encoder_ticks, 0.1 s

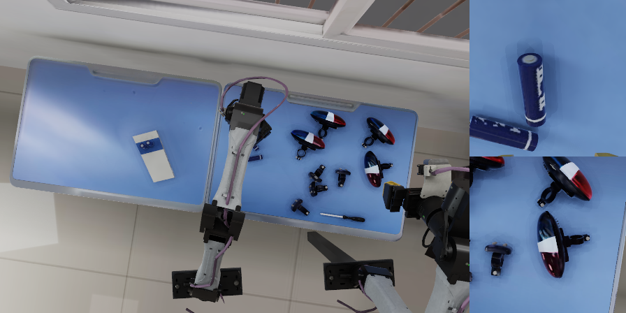R joints -12 77 98 -82 -5 -10, 279 -276 305, 48 -2 -87, -2 -100 1, 94. L joints -17 141 132 -87 12 -52, 423 68 69, -15 -18 -97, 60 -80 6, 33. Camera 333 132 1217, 4 -1 -100, -5 -100 0
1906,2924,3164,1111,1992,1931,94,1859,3647,3547,1063,2187,1453,33

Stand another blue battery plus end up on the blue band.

1906,2924,3164,1111,1992,1931,94,1866,3685,3578,1037,2180,1460,35
